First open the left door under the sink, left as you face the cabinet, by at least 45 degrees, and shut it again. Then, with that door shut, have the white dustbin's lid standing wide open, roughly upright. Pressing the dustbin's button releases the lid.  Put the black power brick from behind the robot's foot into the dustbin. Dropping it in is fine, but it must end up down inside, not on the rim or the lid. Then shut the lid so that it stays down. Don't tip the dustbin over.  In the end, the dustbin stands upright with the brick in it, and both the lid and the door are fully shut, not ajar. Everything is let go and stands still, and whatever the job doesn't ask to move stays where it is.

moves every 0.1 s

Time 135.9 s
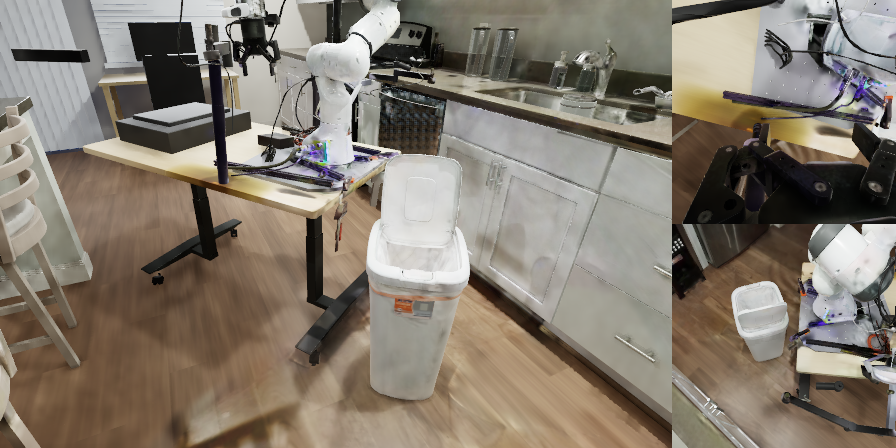C529 R431542577504600502598497480089e536475631

R506498513499505498500
R506499512499504498500
R506499511499504498500
R506499511498504498500
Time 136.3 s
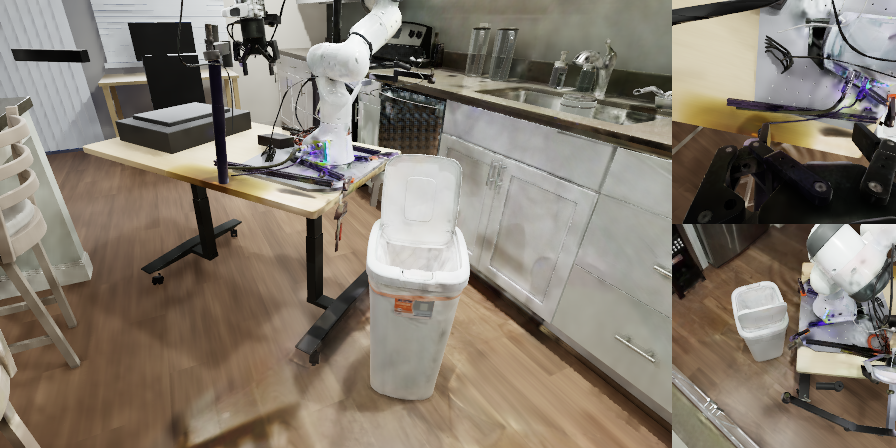C529 R431542580504600502597497475089e537476630

R507499509498503498500
R507499507
R508499504
R508499502
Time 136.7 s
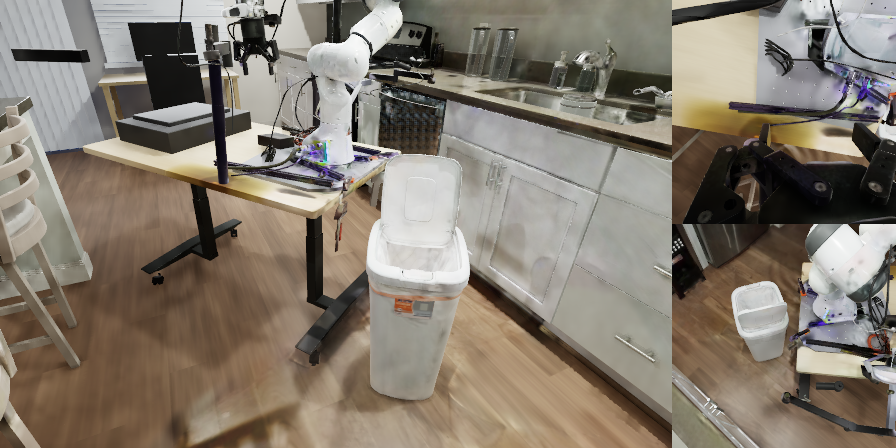C529 R430542581504600501596497472089e538476630

R508499502
R508499502
R507498501
R505498499
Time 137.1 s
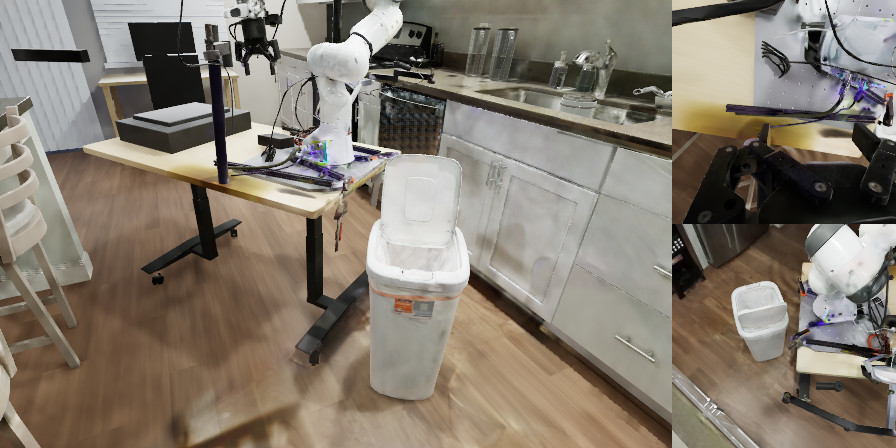C529 R432542582505600501596495472089e538476630

R503498498
R502499497
R501500498
hold
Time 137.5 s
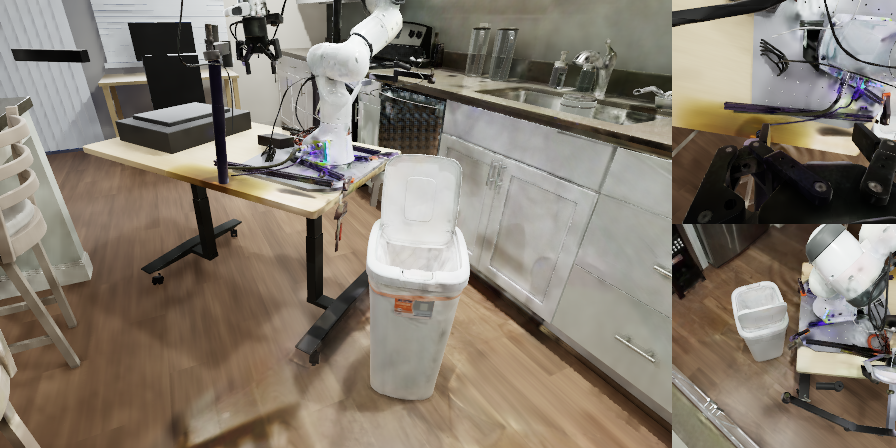C529 R433541582505600500596495473089e538478632

hold
hold
hold
R498502501501502500500e500496497
R494506502500506499500e498490490
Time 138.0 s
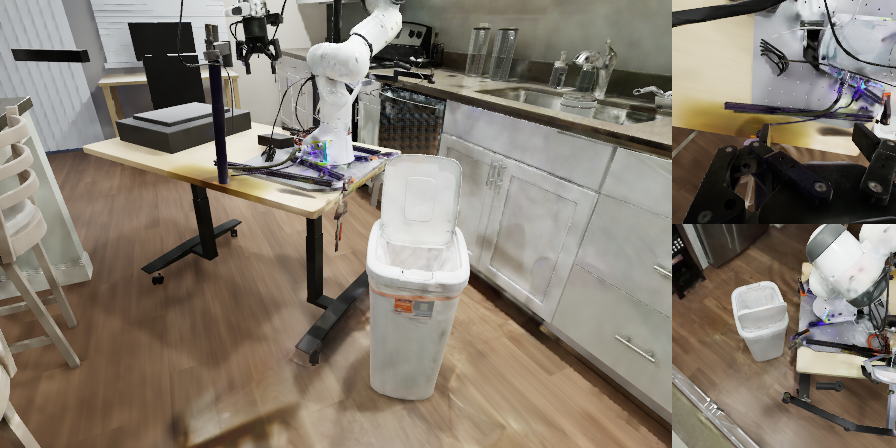C529 R432541582505600500596495472089e538478631

R489511506500514497500e496479479
R481518511499523496500e492466465
R472526518499532495500e485453449
R465534526498540493500e475443436
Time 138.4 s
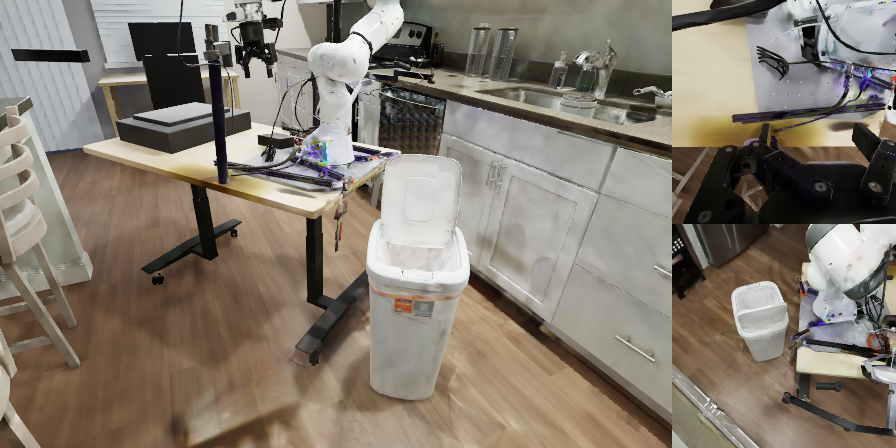C529 R429545585507600497587492452089e537472626

R462542536499547491500e461437428
R461550548500553490500e444436426
R462558561501558489500e428440429
R468565574503560489500e414447436
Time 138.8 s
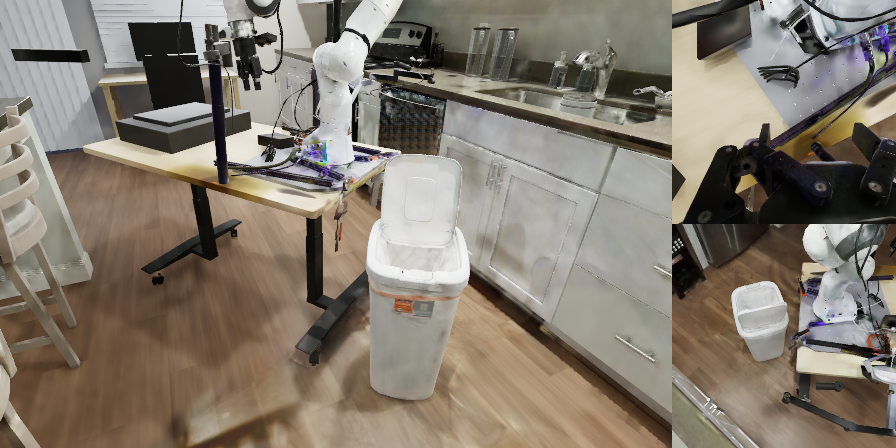C529 R420558598512599491551486415089e527458609

R477570585504562489500e404457446
R488574592506561489500e398468459
R501574595507559489500e397480472
R512572593508555490500e400490485
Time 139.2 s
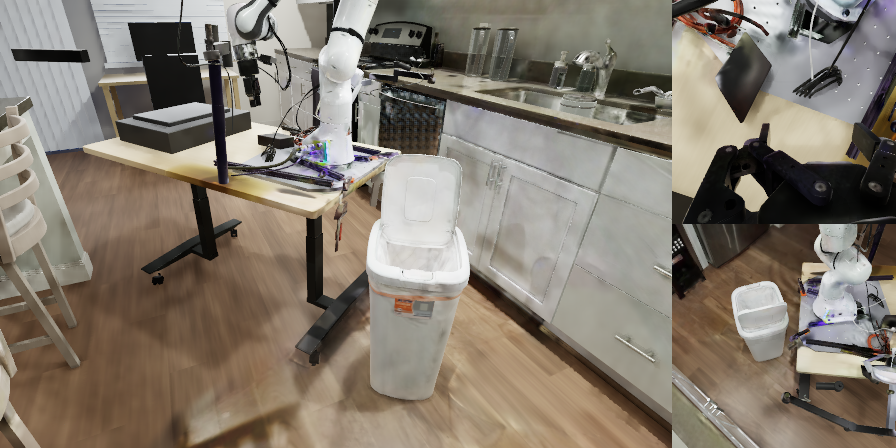C529 R418577623514598487492488401089e505449598

R521567587509549490500e408499495
R525560575508542491500e420505503
R524549559507533493500e434508507
R516536540505523495500e451508508
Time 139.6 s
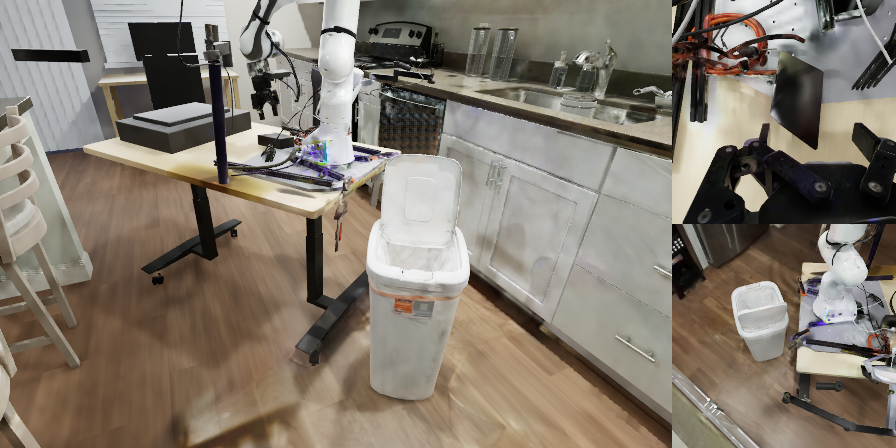C529 R426592644517598488453497412089e486449597

R507523523503514497500e468506506
R502514513502508499500
R499509508501505500500
R499507506500503501500
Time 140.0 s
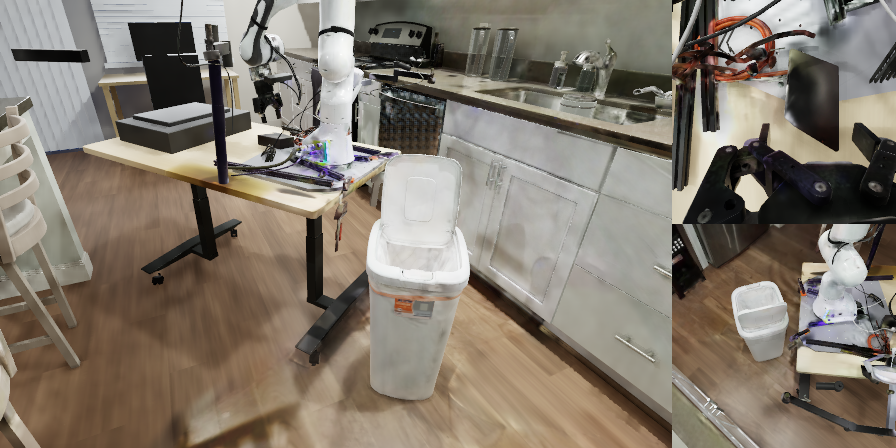C529 R427595647518598489447501415089e481450598

R500506505
R500507504
R501506504
R501505503
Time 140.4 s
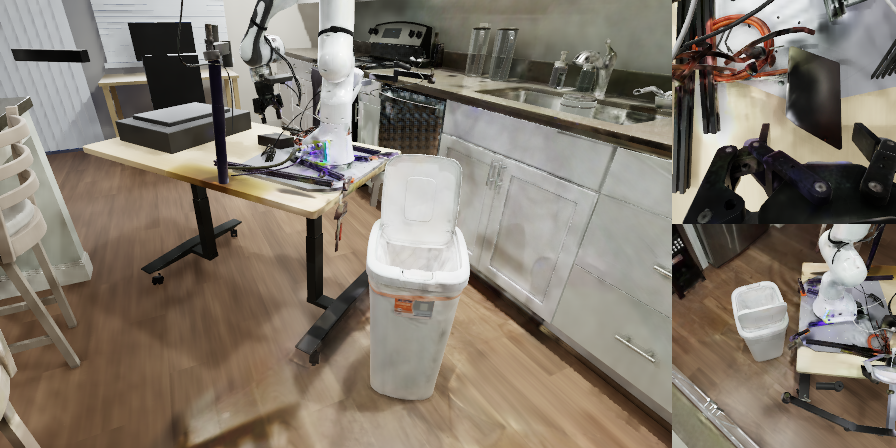C529 R427597648517598489445500417089e480450598

R500503502
hold
hold
hold
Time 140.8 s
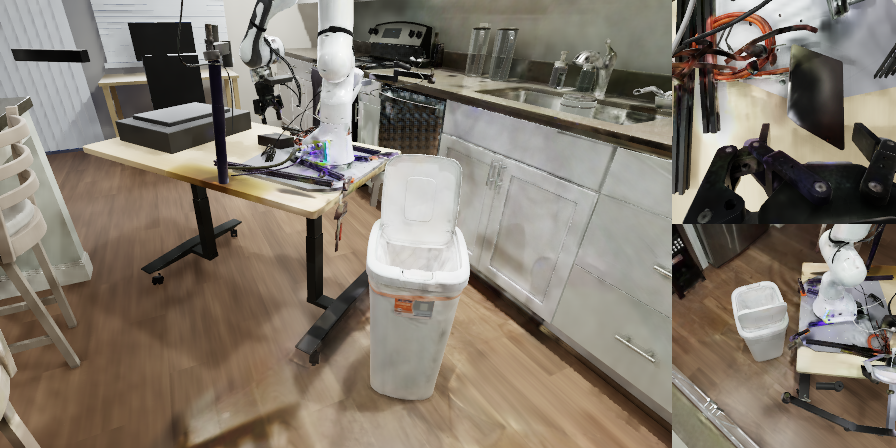C529 R427597649518598489445500416089e479450598

hold
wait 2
R505506492
R509511486
R510513484
